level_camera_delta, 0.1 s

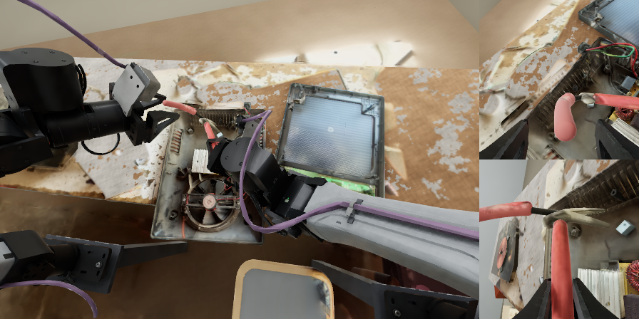R -86 398 195, -61 41 68, 59 81 4, 14. L -176 332 251, 61 56 56, 59 14 -79, 48. Camera 513, -6 93 37, 100 7 0

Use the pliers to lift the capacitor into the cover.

R501503501498499504486 L507496504506503494500
